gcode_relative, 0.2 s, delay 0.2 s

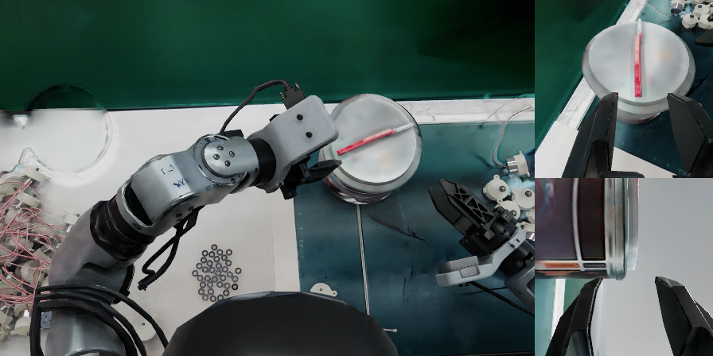R 259 -214 105, 75 66 0, 1 -1 100, 36. L 298 -60 161, 30 -76 -58, -93 -37 0, 36. Camera 108 17 706, 28 -1 -96, -3 -100 0

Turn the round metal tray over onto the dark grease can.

T1 G91 G1 X0.0 Y0.0 Z0.0 A0.0 B0.0 C0.0 S37.0
T2 G91 G1 X-0.5 Y0.0 Z0.3 A0.0 B0.0 C0.0 S36.4
